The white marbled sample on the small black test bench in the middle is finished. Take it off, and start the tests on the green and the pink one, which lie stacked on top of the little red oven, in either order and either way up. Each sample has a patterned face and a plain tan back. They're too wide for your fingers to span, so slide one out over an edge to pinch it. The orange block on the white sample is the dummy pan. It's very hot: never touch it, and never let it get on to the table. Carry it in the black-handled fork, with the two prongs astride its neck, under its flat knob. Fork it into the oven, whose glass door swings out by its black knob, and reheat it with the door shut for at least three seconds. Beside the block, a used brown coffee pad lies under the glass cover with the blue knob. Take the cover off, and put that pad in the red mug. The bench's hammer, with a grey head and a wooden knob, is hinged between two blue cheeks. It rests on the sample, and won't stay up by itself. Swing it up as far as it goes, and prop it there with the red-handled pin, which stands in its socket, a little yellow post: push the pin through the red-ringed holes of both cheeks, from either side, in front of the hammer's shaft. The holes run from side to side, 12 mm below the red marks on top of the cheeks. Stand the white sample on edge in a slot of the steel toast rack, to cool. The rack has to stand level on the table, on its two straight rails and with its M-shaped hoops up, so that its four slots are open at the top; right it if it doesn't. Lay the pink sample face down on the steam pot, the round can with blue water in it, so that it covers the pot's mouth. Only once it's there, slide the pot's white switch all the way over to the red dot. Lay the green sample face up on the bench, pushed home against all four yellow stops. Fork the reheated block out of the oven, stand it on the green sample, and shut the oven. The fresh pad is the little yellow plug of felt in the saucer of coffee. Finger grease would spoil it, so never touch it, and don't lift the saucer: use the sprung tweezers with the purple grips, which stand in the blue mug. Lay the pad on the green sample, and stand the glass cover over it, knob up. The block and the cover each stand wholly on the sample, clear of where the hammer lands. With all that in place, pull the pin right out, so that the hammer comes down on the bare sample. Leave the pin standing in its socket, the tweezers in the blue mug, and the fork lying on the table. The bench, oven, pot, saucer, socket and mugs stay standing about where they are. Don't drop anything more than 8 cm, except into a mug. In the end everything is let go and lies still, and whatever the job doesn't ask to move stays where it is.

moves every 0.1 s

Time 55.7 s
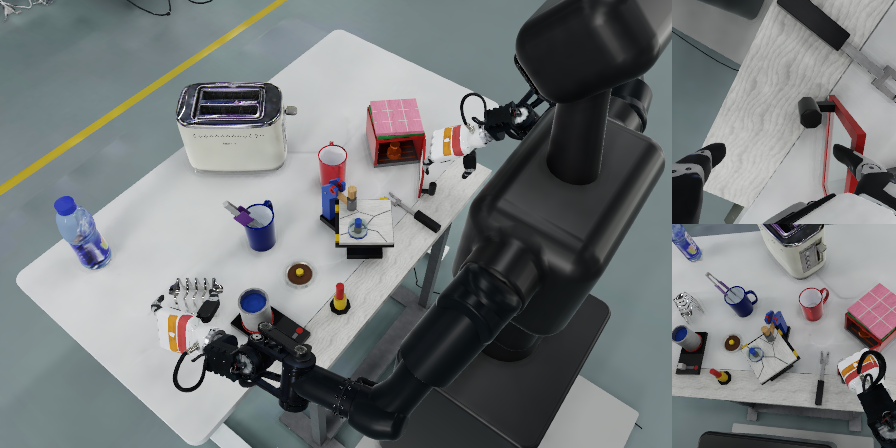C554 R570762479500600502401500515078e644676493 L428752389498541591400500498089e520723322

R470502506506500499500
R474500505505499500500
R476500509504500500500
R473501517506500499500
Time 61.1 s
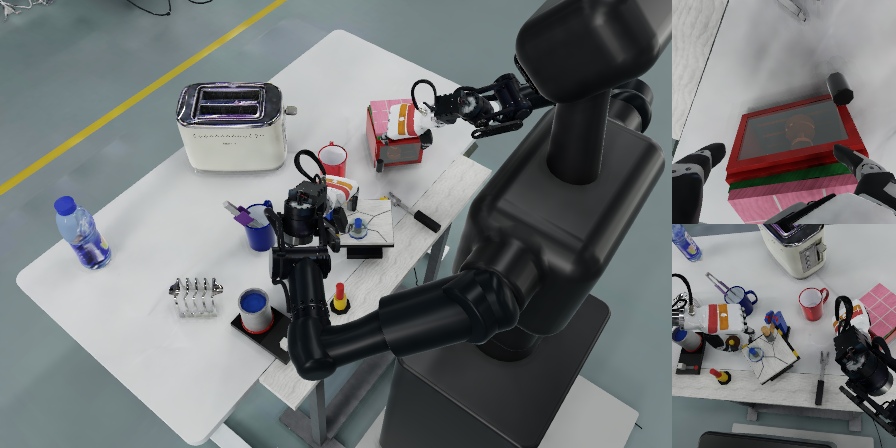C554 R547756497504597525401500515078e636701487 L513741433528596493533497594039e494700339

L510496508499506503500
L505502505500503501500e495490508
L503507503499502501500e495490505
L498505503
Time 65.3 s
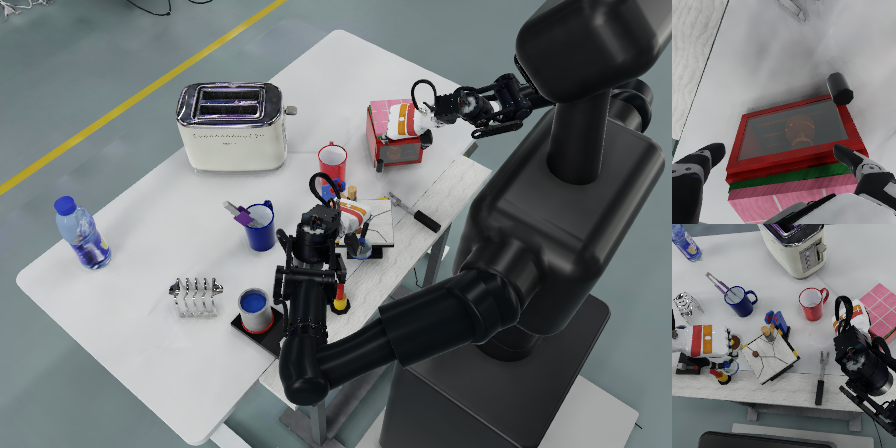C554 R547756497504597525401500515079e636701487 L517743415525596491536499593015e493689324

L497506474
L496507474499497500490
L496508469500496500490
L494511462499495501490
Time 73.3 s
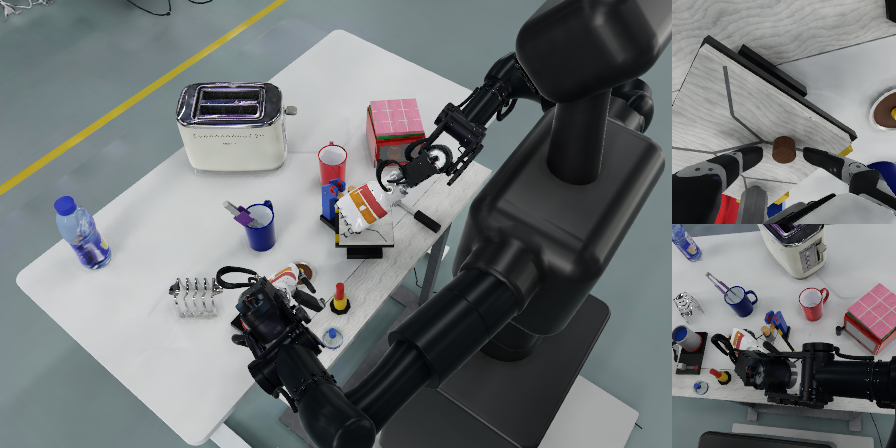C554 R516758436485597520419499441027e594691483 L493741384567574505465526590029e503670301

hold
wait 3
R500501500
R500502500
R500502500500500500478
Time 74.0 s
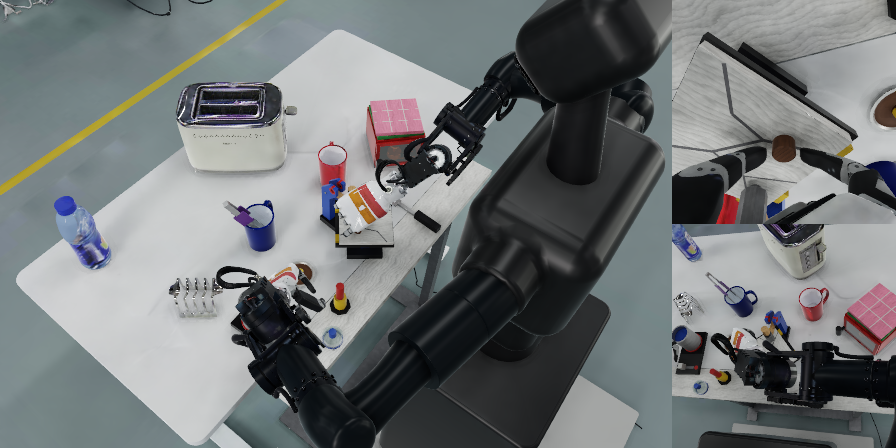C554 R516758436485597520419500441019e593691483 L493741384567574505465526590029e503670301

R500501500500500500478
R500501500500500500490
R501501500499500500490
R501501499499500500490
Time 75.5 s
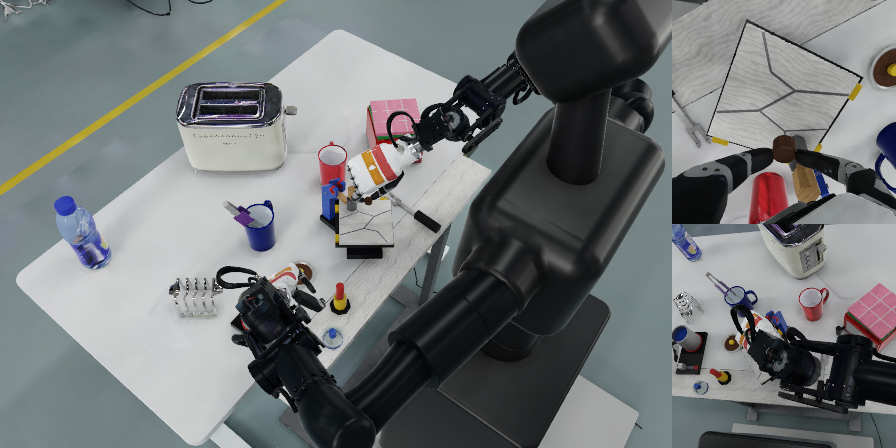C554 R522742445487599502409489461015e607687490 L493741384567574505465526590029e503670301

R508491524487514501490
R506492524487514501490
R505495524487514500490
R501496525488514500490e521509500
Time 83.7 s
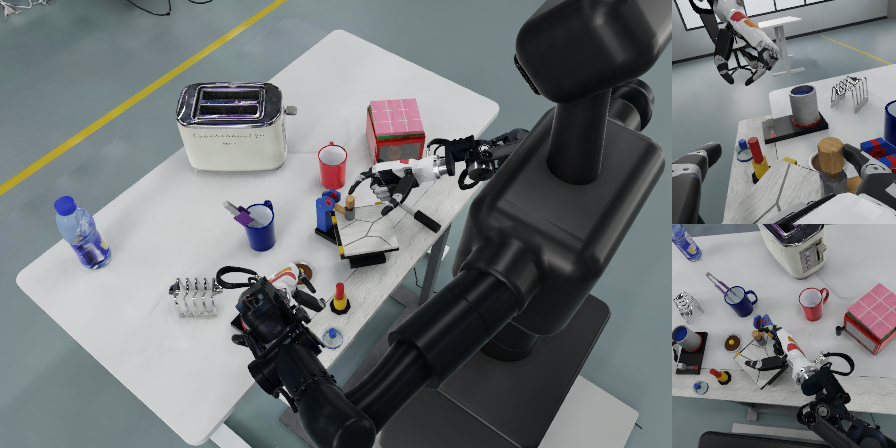C554 R520737440430512430432518571088e635719472 L493741384567574505465526590030e503670301

R487482512496501505500
R485485516497501504500
R483486516497501504500
R482488517497501504500
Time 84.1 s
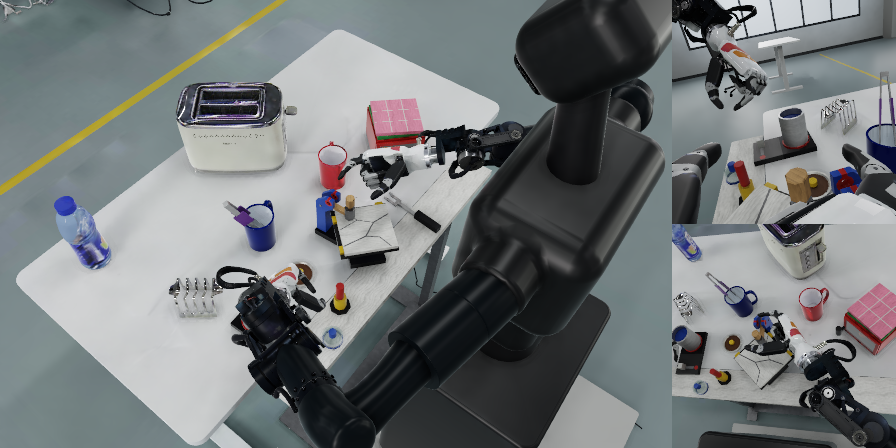C554 R514731446428504430432518571088e632719472 L493741384567574505465526590030e503670301

R482491517497501505500
R483494518497502505500
R485497515497501503500
R488497511498501502500
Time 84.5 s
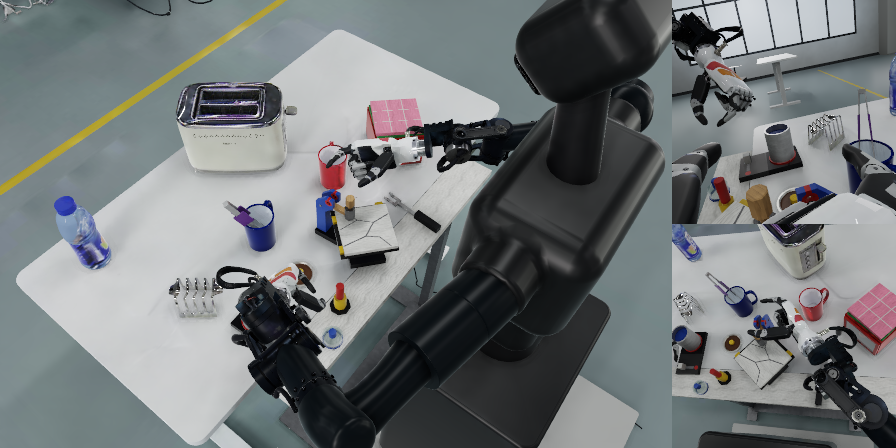C554 R508730452427497431432518571088e628720472 L493741384567574505465526590030e503670301

R490498510498501503500
R491499508498500503500
R492500507
R493499505
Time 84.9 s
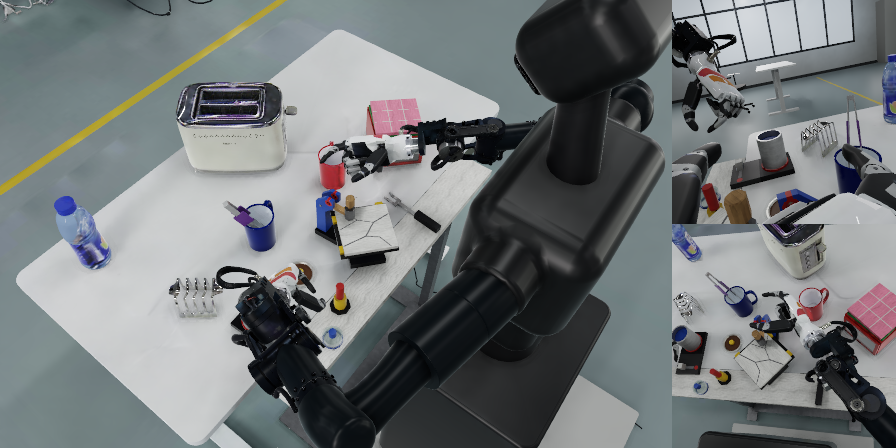C554 R505730455427494432432518571088e625720471 L493741384567574505465526590030e503670301

R496499503
R496499503499501502500
R495500505
R495502505
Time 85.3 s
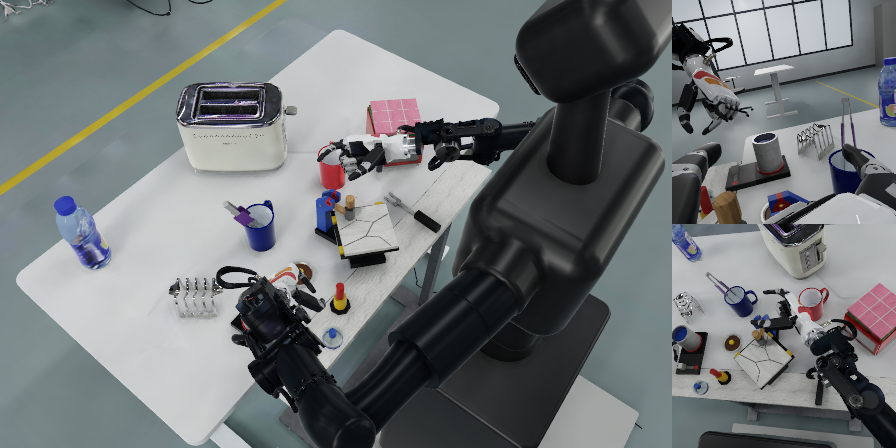C554 R504730457427492432432517571088e624721471 L493741384567574505465526590030e503670301

R496500504499500501500
R497498501
R498499500
R499498500
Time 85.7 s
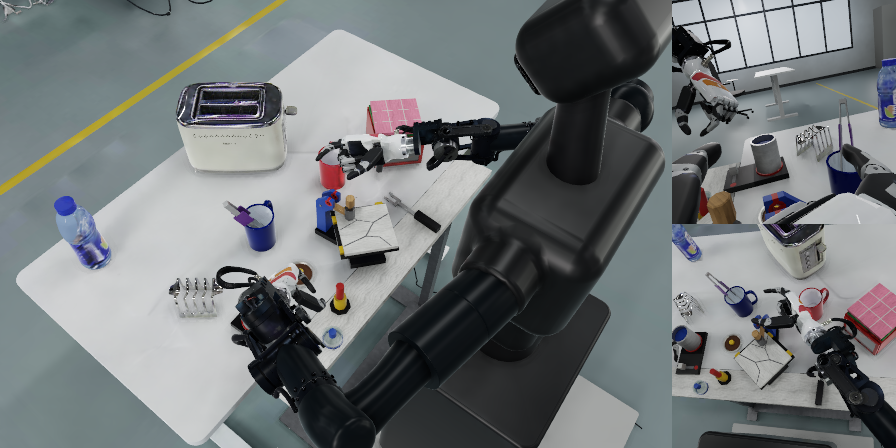C554 R503730457427491432432518571088e624721471 L493741384567574505465526590030e503670301

hold
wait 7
L500501502502505506500
L500502504503510511500
L502502506503512513500
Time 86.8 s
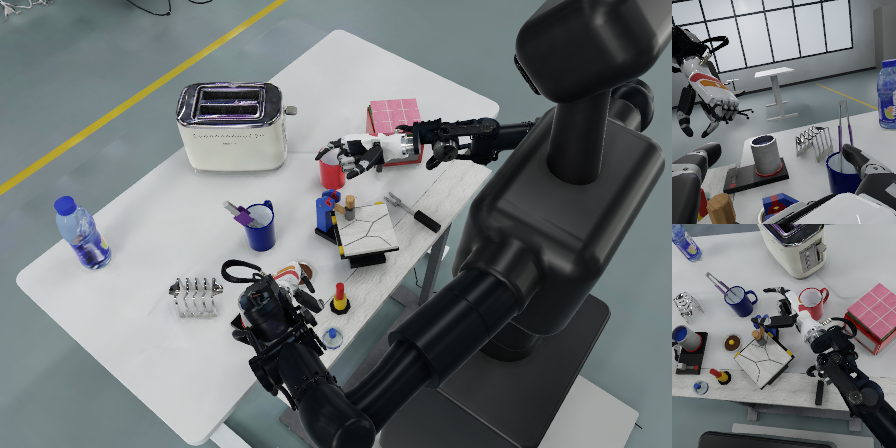C554 R503730457427491432432517571088e623721471 L493742385559581501470521593030e503670301

L502502507504512513500
L503501507504512513505
L503502506504511513505
L503502507504511513500
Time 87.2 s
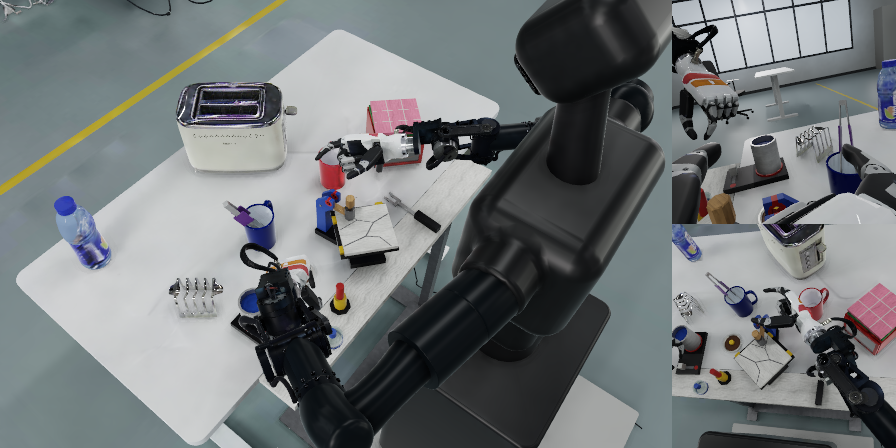C554 R503730457427491432432517571088e623721471 L493742387540591497483510598031e503671301

L503503506503512513500
L503502506504512513500
L503502506504512513500
L503503505503511513500
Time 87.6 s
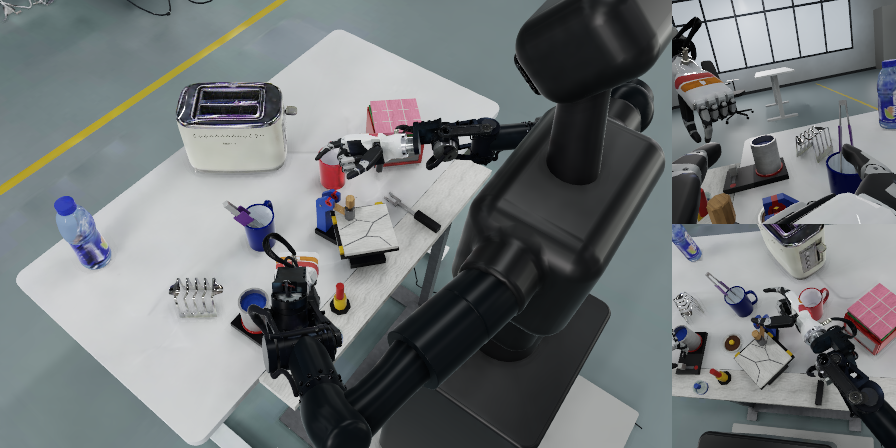C554 R503730457427491432432517571088e623721471 L493743389520598496499504600031e502671301

L503503506503511513500
L503502506504512513500
L503502506504512513500
L503502504502506507500
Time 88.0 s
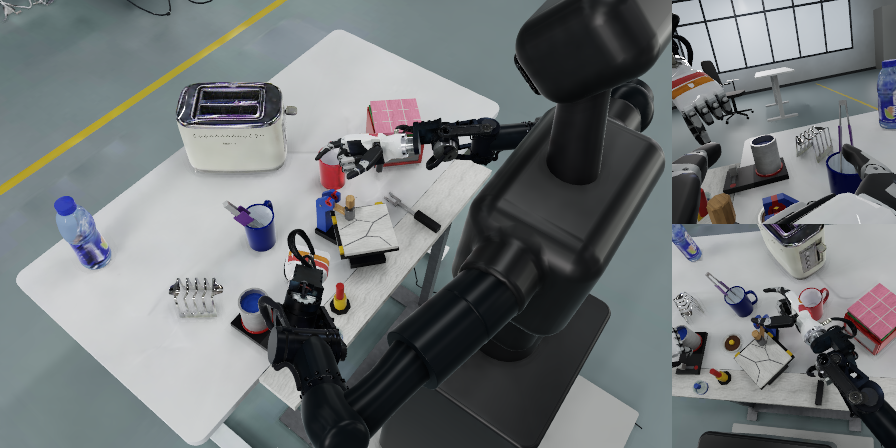C554 R503730457427491432432517571088e623721471 L494744391501600500514500599031e502672301

L503501502
hold
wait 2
L510505509505495496500
L518510517509489492500
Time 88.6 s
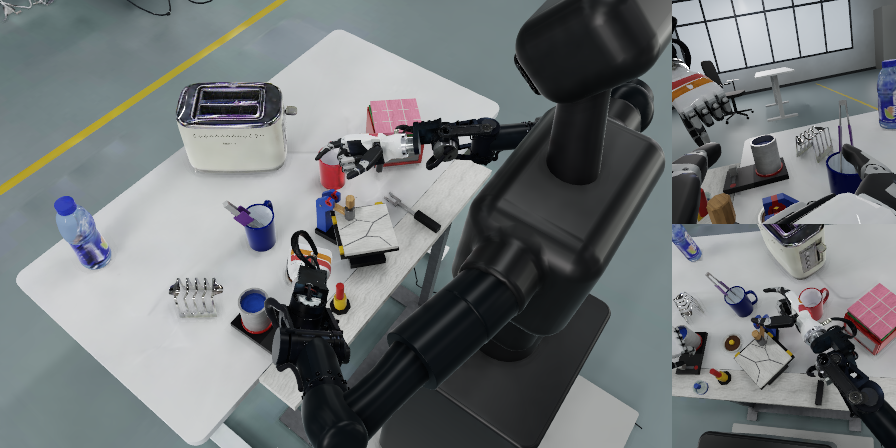C554 R503730457427491432432517571088e623721471 L496745394503600505509495599031e502674302

L525514519511488490500
L526514520511488490500
L526514520511488489500
L526514521511488489500
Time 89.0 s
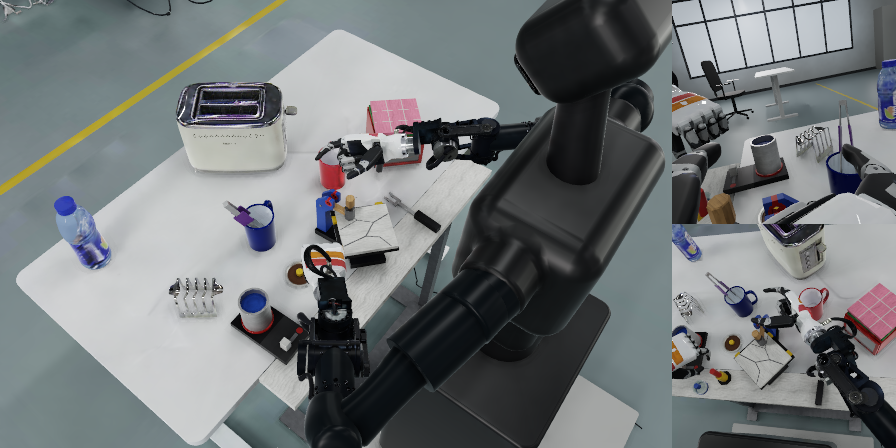C554 R503730457427491432432517571088e623721471 L504750403513596523488479597031e503685303

L526514520511488489500
L527513521512488490500
L522518519510489491500
L520522517508491492500
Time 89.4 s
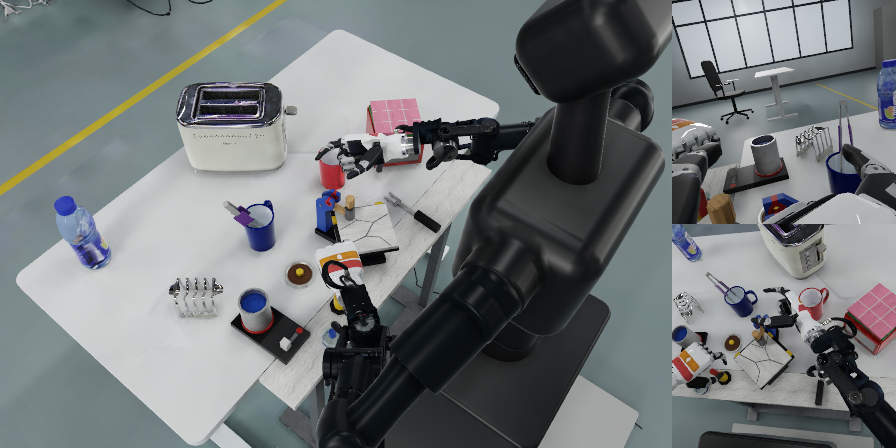C554 R503730457427491432432517571088e623721471 L512756410519590540469467589031e506699307

L510521514504495495500
L505519512
L498510511
L497502512
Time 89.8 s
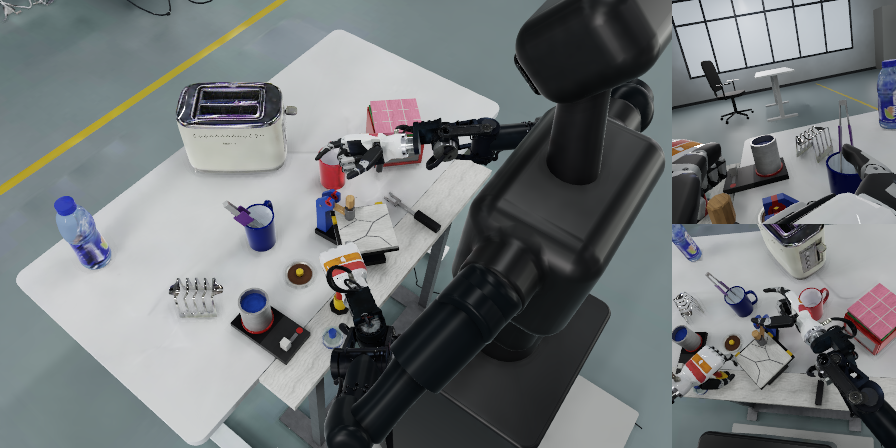C554 R503730457427491432432517571088e623721471 L514762415521588543465466587031e508707311

L496499511
L496499512
L497500511
L498500510
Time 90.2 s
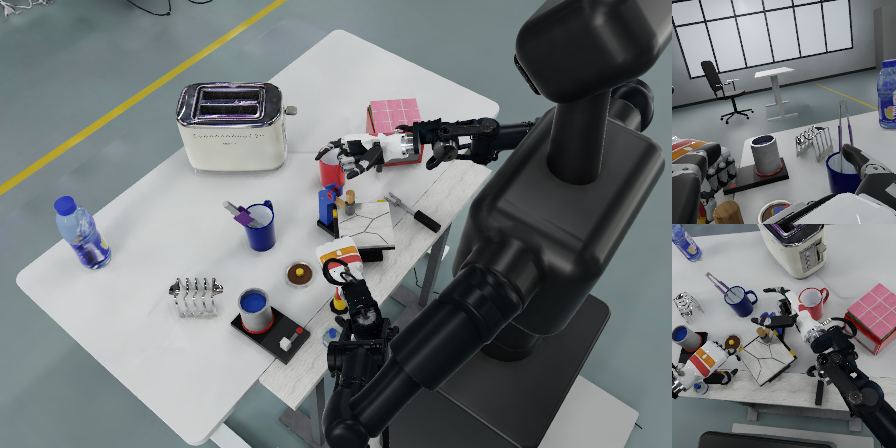C554 R503730457427491432432517571088e623721471 L512762418521588543465466587031e508708313

L499500508
L499500508
L498500508
L498500507
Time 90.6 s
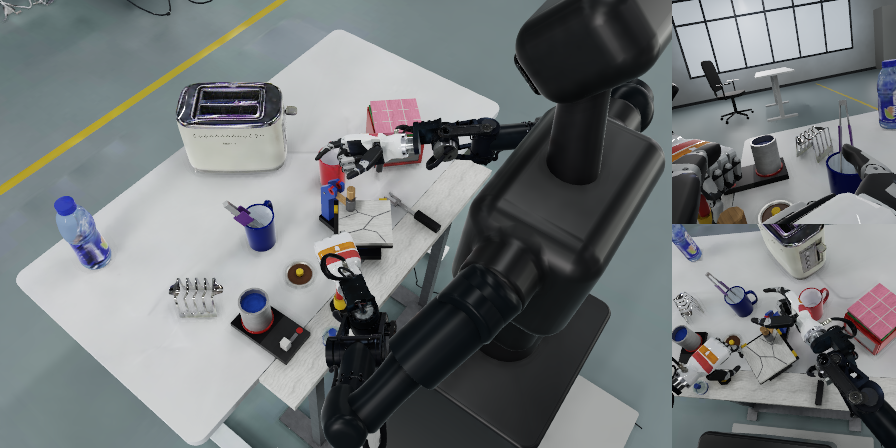C554 R503730457427491432432517571088e623721471 L511762421521588543465466587031e507709315

L499500506
L500500504
L501500502
hold
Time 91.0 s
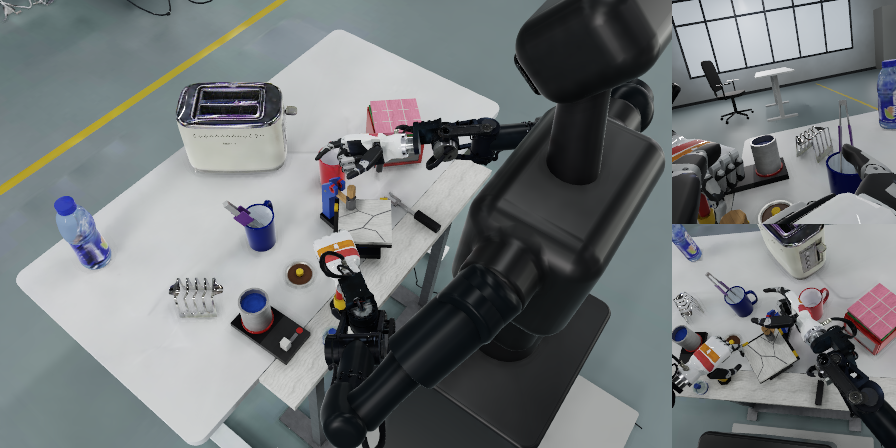C554 R503730457427491432432517571088e624720472 L511762422521588543465466587031e507709316

hold
R510482505503499500500 L502489494
R520464509505499500500 L503478487
R532463513509498500500 L495470481496504503500
R540472512512497499500 L488468478493508506500
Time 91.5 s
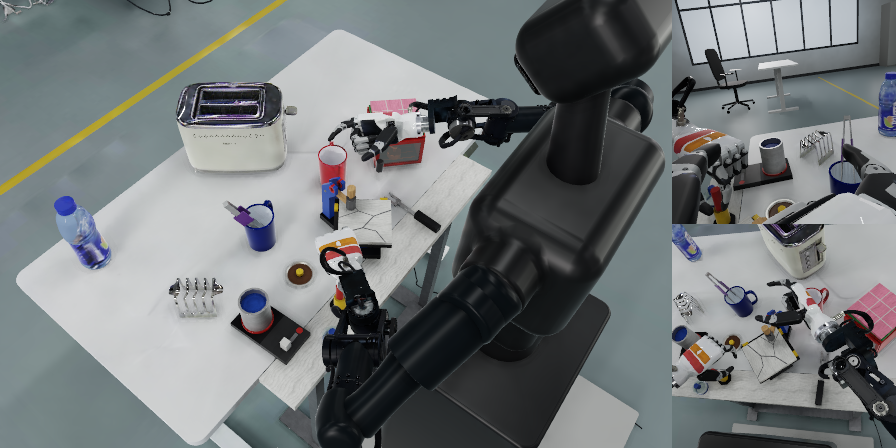C554 R513717461429497430430510571088e632714477 L512753417522589539470468590031e505702311

R540489505514497498500 L480475479492510509500
R537500496515496499500 L477488478490511510500
R525504495510497499500 L481494485493507507500
R517512488509498498500 L482496487493506507500
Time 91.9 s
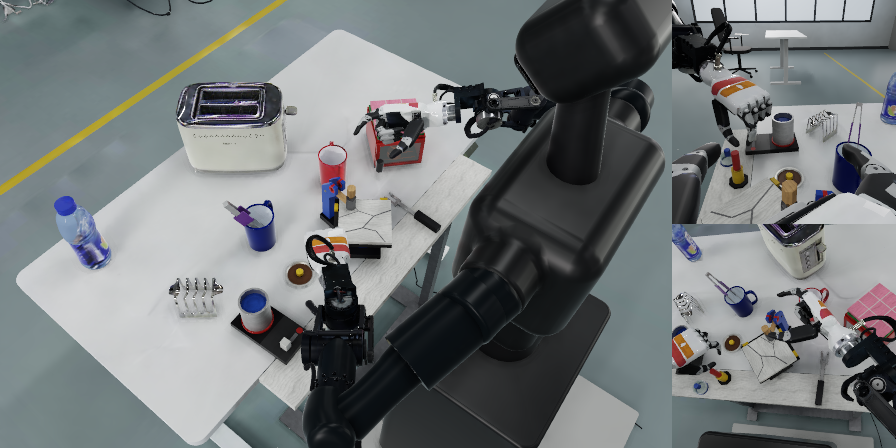C554 R525716460432511428427498568088e644708480 L505748410517595526485476596031e501689307

R514520479511497499500 L482500484491509507500
R513520479509497499500 L481499485493508507500
R507522479508498499500 L481500486494507507500
R503525476508498499500 L483503484492508507500
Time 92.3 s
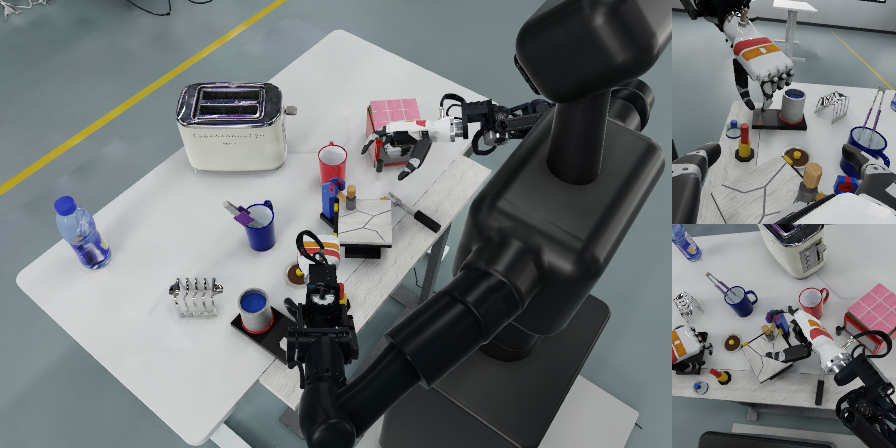C554 R529724451435523428425489565088e646709478 L500749404511598514500486599031e500683306

R502526474506498498500 L482504484492507507500
R500527476505499499500 L482509485493508507500
R498528477504499499500 L482514485493508507500
R498527480503499499500 L484514487493507506500
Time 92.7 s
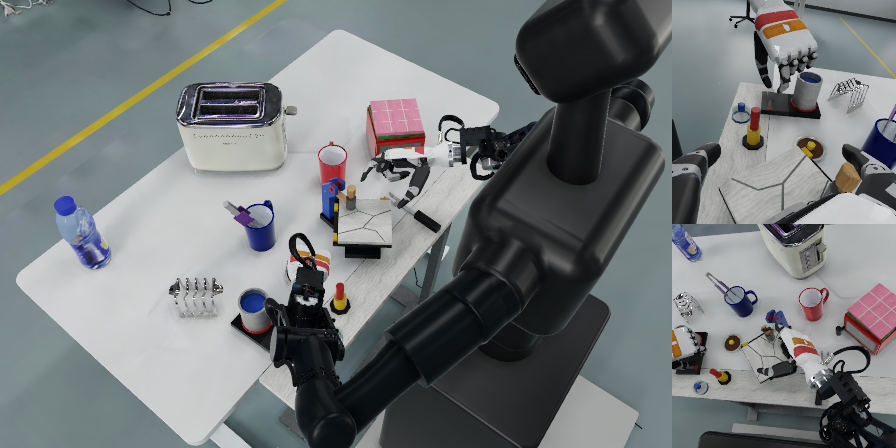C554 R528735442436529429423484562088e644714475 L494753397503600502513497599031e499681306

R498517488 L490507493496504504500
R499516492501499499500 L495502498
R499517493
R499516493501500499500e499509490
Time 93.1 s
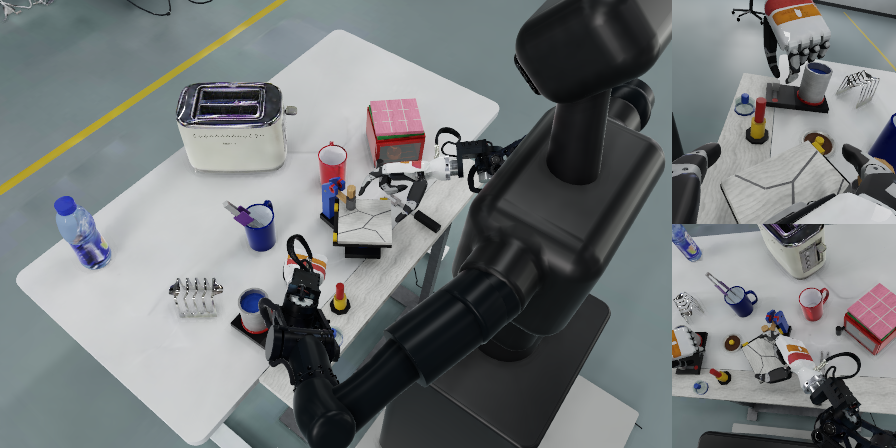C554 R527741438437531428422483561088e642717472 L492754396500600500515500599031e499681307

R500513494
R500511496501500499500
R500510497
R500508497
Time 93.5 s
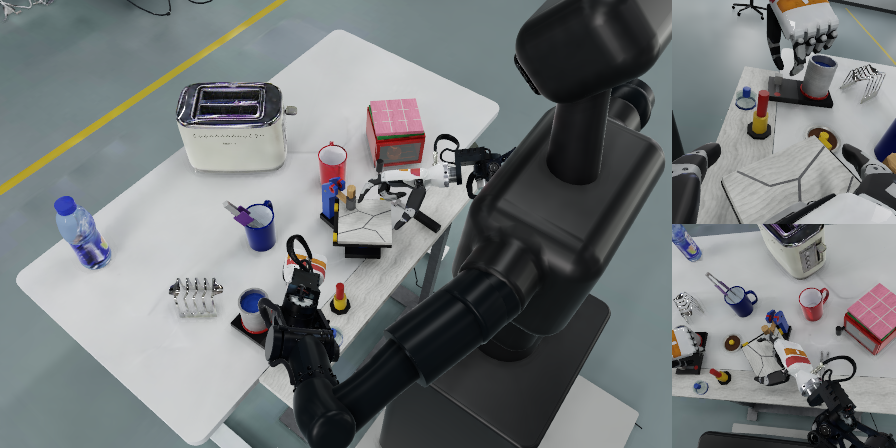C554 R527745436438532429422483560088e641719470 L492755396500600500515500599031e499681307

R500507497
R500508497
R500508497501500500500
R501506498
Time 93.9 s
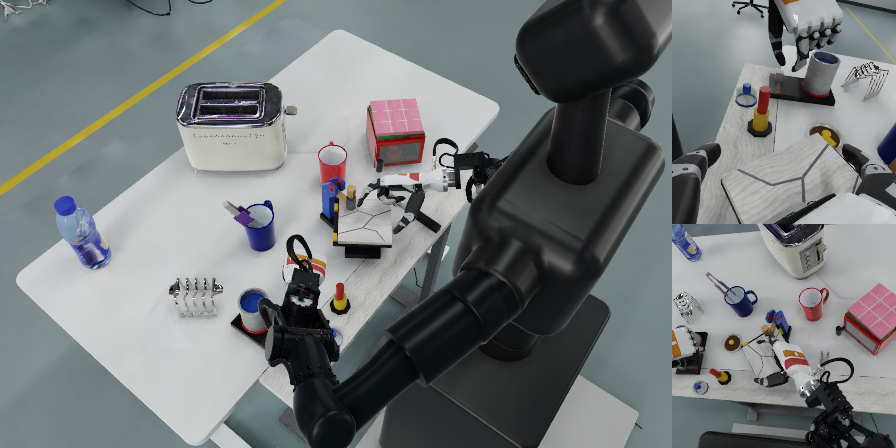C554 R527747435438533429422482560088e641720469 L492755396500600500515500599031e499681307

R501504499
R501502500
R501502499
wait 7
R493498507
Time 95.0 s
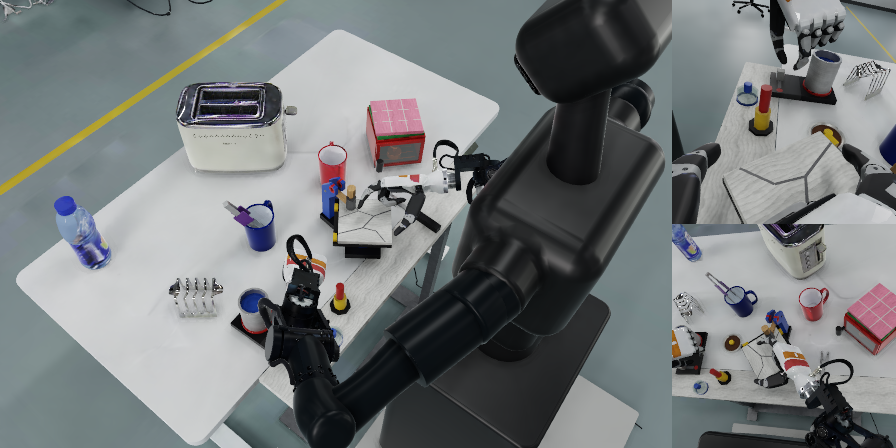C554 R527748435438533429422483560088e640720469 L492755396500600500515500599032e499681307

R486496514500501500500
R484486515
R487480513
R487479514
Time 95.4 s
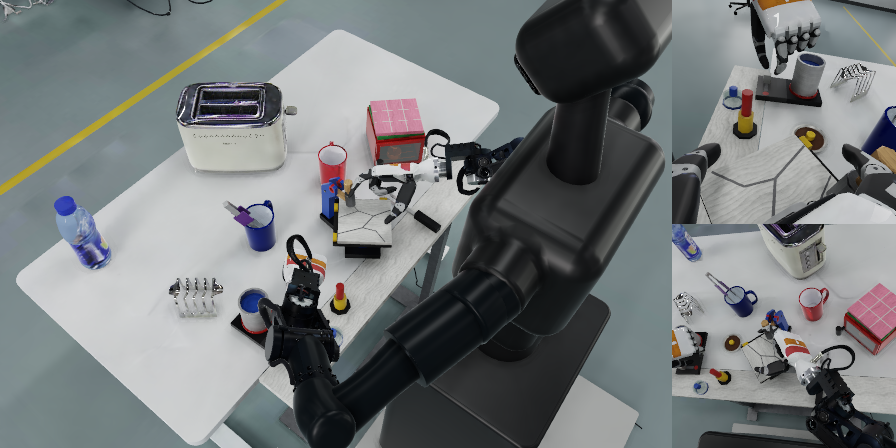C554 R521743441437533429423483561088e637719471 L492755396500600500515500599032e499681307

R487481515
R486483516
R485484518
R483487519
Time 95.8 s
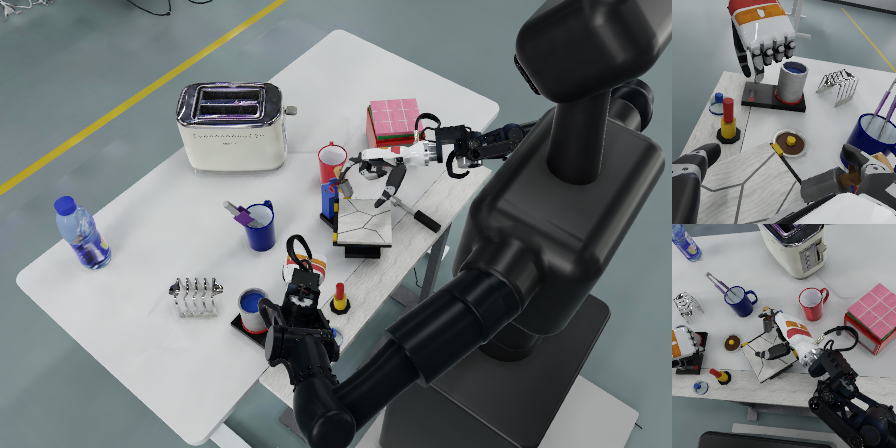C554 R516737447437533429423483561088e632717475 L492755396500600500515500599032e499681307

R483490520
R483494519
R485497517
R489498513
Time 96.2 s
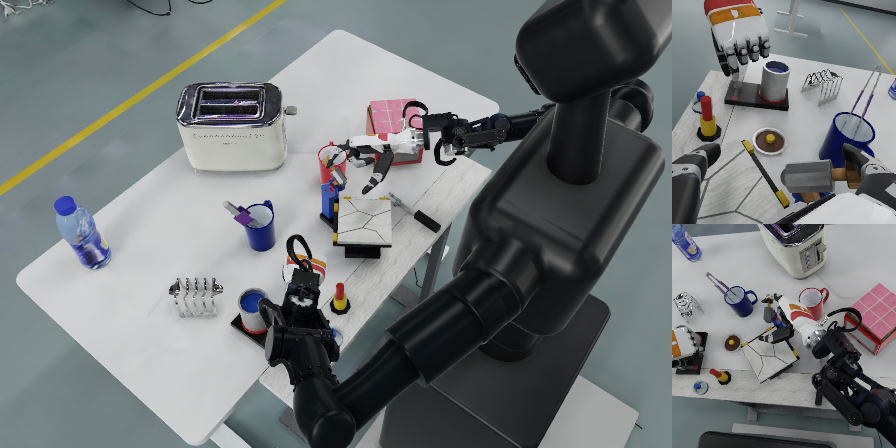C554 R510735454437533430423482561088e627716477 L492755396500600500515500599032e499681307

R491499510
R492500509
R493500508
R494500507
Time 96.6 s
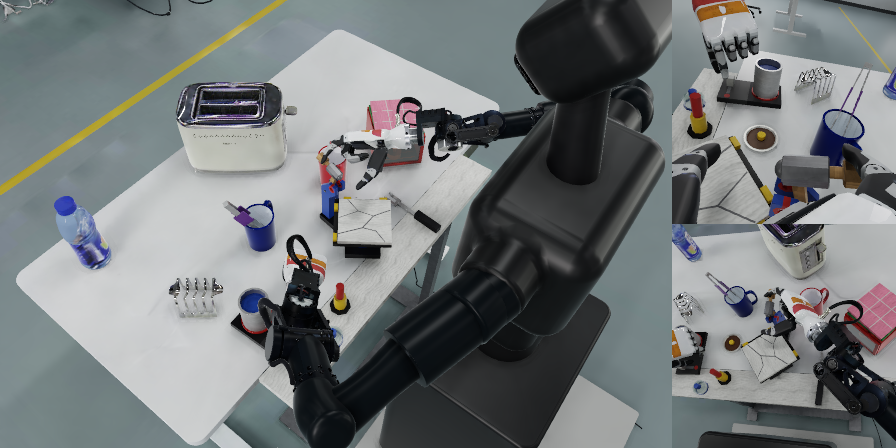C554 R507735457437533430423482561088e625715477 L492755396500600500515500599032e499681307

R497500504
R497500504
R495500505
R494500506
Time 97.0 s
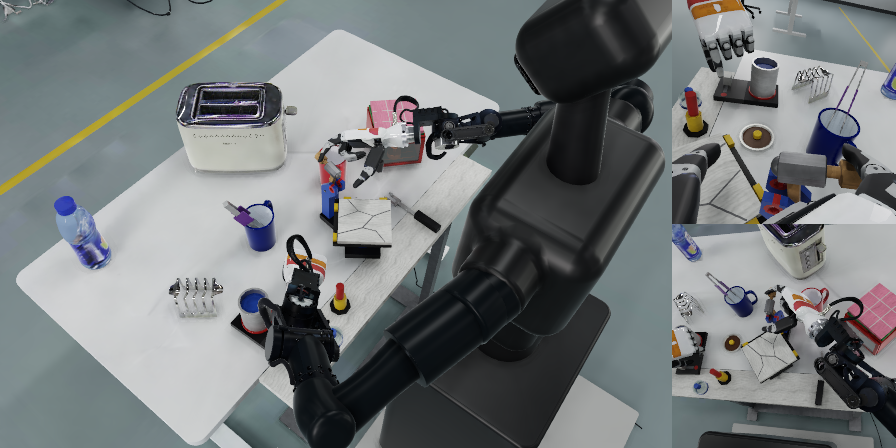C554 R505735458437533429423482561088e623715477 L492755396500600500515500599032e499681307

R496500505
R499500503
R500500502
R500500502
R500500502
R500500502
R500500502
R500500502
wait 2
L514499506
